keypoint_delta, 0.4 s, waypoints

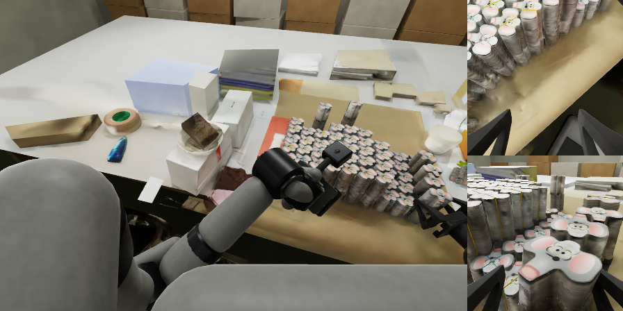R 548 558 361, -25 5 97, 97 0 25, 76. L 202 459 321, 57 74 36, 54 0 -84, 62. Base. Camera 645, 0 72 69, 100 1 0

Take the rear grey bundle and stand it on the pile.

R502498484497504499507505500 L500500500503500496498500504 B500500500
